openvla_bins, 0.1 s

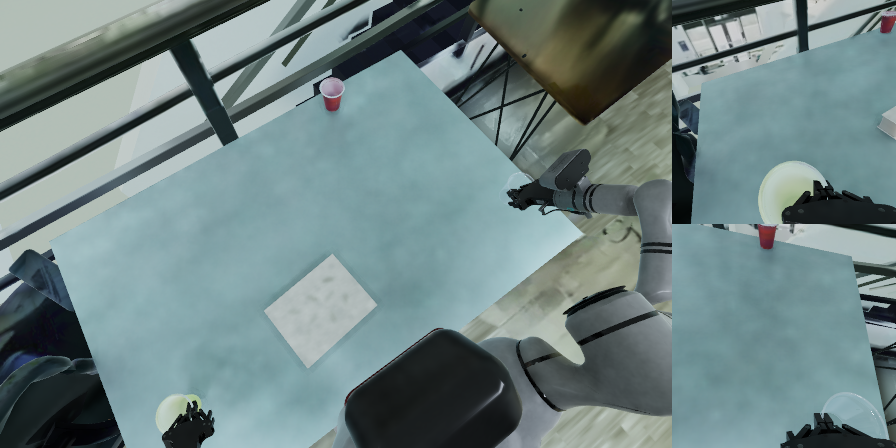R 453 -78 837, -29 -14 95, 71 -69 11, 4. L -292 374 662, -26 -42 87, 97 -16 21, 4. Camera 855, 0 -34 -94

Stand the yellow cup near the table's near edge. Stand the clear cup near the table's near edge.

128 132 132 128 128 128 9 131 136 133 129 129 129 7
